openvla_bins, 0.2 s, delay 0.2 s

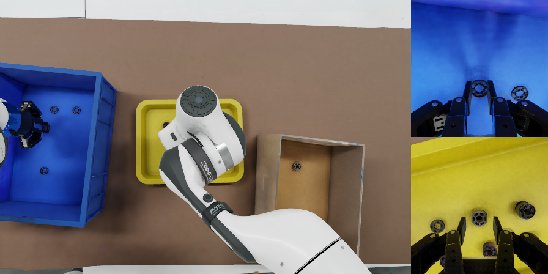R -43 20 823, -8 26 96, -98 -21 -3, 43. L -501 -30 816, -4 7 100, -3 -100 7, 23. Camera 862, 4 -8 -100

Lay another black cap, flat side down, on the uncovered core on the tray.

159 132 105 127 129 145 125 133 128 89 128 129 135 1
